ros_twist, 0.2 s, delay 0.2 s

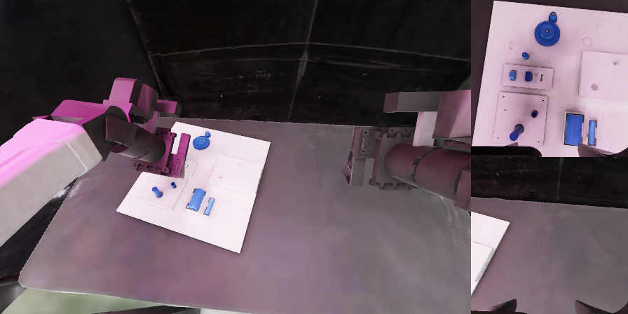R 330 -247 215, 73 1 -69, 1 -100 0, 74. L 360 188 142, 42 -8 -90, -17 -98 0, 74. Camera 117 -6 566, 57 5 -82, 4 -100 -3

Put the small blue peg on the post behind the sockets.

right_twist: {linear: {x: 0.000, y: 0.000, z: 0.000}, angular: {x: 0.00, y: 0.00, z: 0.00}}
right_gripper: {position: 0.074}
left_twist: {linear: {x: 0.000, y: 0.000, z: 0.000}, angular: {x: 0.00, y: 0.00, z: 0.00}}
left_gripper: {position: 0.074}
